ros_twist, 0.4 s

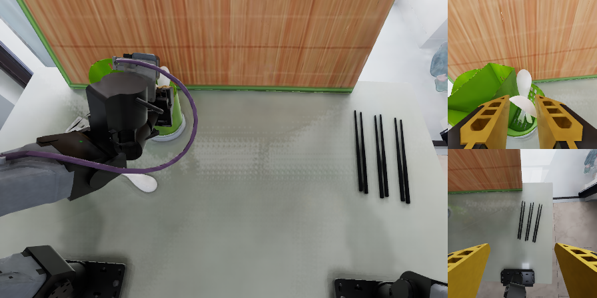R 277 -351 312, 45 2 -89, 0 -100 -3, 93. L 377 173 169, 93 3 -37, 0 -99 -10, 33. Camera 61 -4 543, 43 5 -90, 6 -100 -3

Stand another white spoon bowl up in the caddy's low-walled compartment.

right_twist: {linear: {x: 0.000, y: 0.000, z: 0.000}, angular: {x: 0.00, y: 0.00, z: 0.00}}
right_gripper: {position: 0.093}
left_twist: {linear: {x: 0.020, y: -0.011, z: -0.011}, angular: {x: 0.10, y: 0.20, z: 0.00}}
left_gripper: {position: 0.016}
